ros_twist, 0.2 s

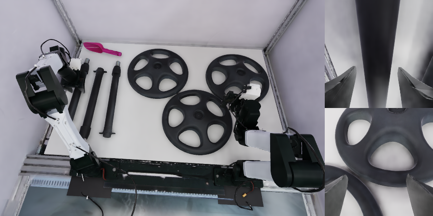R 350 -311 86, 97 -8 -24, -10 -99 -8, 89. L 385 480 24, 20 0 -98, 0 -100 0, 63. Camera -107 9 825, 46 2 -89, 6 -100 0

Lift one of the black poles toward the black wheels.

right_twist: {linear: {x: 0.000, y: 0.000, z: 0.000}, angular: {x: 0.00, y: 0.00, z: 0.00}}
right_gripper: {position: 0.089}
left_twist: {linear: {x: -0.002, y: -0.001, z: -0.001}, angular: {x: -0.01, y: 0.01, z: 0.00}}
left_gripper: {position: 0.063}
